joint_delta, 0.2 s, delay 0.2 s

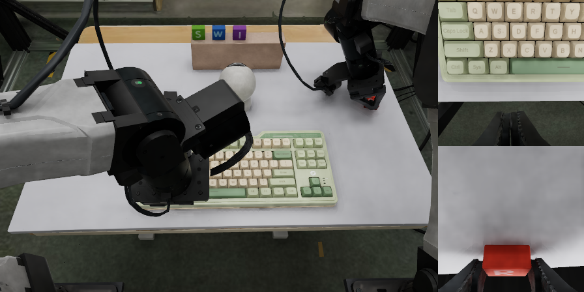R joints 6 138 111 -76 30 -65, 419 -329 20, -14 -52 -85, 96 -26 0, 29. L joints -58 80 58 -61 -10 -58, 158 92 100, 21 0 -98, 0 -100 0, 0. Camera -47 36 550, 54 -2 -84, -2 -100 1

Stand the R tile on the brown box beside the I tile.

R497488527463491500492
